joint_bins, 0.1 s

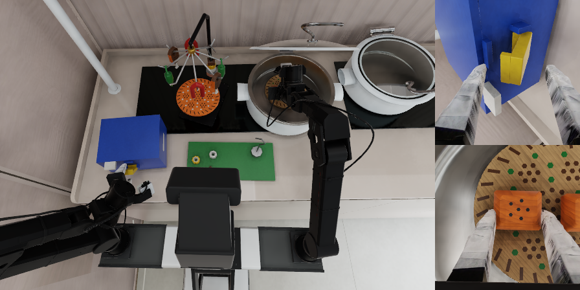R joints 10 128 -99 11 -4 3, 559 -244 71, 67 6 -74, 9 -100 0, 43. L joints -51 60 -13 0 45 50, 194 283 108, 78 9 -62, -61 -8 -79, 57. Camera 9 -31 844, 37 2 -93, 3 -100 -1

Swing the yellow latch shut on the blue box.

128 128 128 128 128 128 79 132 127 125 129 125 133 140
